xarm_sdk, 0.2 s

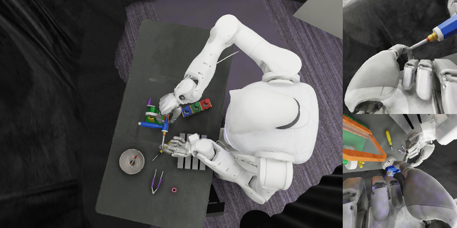R 450 38 188, 1 53 -85, -100 3 1, 13, tips -47 -78 195, -46 -99 193, -28 -72 101, -7 -73 95, 13 -82 86. L 448 157 192, 85 -17 49, 50 -3 -87, 3, tips -41 83 188, -42 94 188, -26 75 101, -7 77 96, 12 80 85. Camera 393 244 1402, 3 -20 -98, -99 -14 0
right.set_servo_cartesian([449.9, 37.6, 188.0, 179.3, 32.1, -92.1])
right.set_gripper_position(115)
right.move_thumb(-46.5, -78.1, 195.0)
right.move_index(-46.0, -99.2, 192.8)
right.move_middle(-27.9, -71.9, 101.2)
right.move_ring(-7.1, -72.9, 95.0)
right.move_little(13.4, -81.5, 86.3)
left.set_servo_cartesian([448.1, 156.6, 191.8, -60.4, 3.5, -99.5])
left.set_gripper_position(29)
left.move_thumb(-41.4, 83.4, 188.5)
left.move_index(-42.4, 94.5, 188.5)
left.move_middle(-25.8, 75.1, 101.0)
left.move_ring(-6.8, 77.5, 96.2)
left.move_little(12.5, 80.1, 85.5)

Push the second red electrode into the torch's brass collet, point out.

right.set_servo_cartesian([450.0, 37.9, 188.4, 179.2, 32.1, -92.1])
right.set_gripper_position(0)
right.move_thumb(-46.5, -78.0, 195.1)
right.move_index(-45.8, -98.8, 192.6)
right.move_middle(-28.0, -72.0, 101.2)
left.set_servo_cartesian([447.5, 147.9, 190.7, -60.6, 3.1, -99.4])
left.set_gripper_position(0)
left.move_thumb(-41.4, 83.3, 188.6)
left.move_index(-42.4, 94.6, 188.5)
left.move_middle(-25.8, 75.1, 101.1)
